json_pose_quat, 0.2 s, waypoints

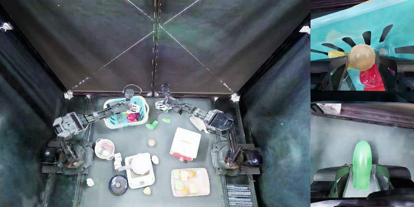R 338 -86 27, 27 2 -96, 14 -99 2, 31. L 301 163 65, 35 4 -93, -7 -99 -7, 42. Camera -187 28 1252, 41 -3 -91, 0 -100 4
{"right": {"position": [0.338, -0.086, 0.027], "rotation": [0.002, -0.988, -0.069, -0.139], "gripper": 0.031}, "left": {"position": [0.301, 0.163, 0.065], "rotation": [0.028, -0.983, 0.042, -0.178], "gripper": 0.042}}

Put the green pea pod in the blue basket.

{"right": {"position": [0.338, -0.084, 0.049], "rotation": [0.006, -0.987, -0.071, -0.144], "gripper": 0.017}, "left": {"position": [0.303, 0.168, 0.059], "rotation": [0.036, -0.983, 0.037, -0.175], "gripper": 0.028}}
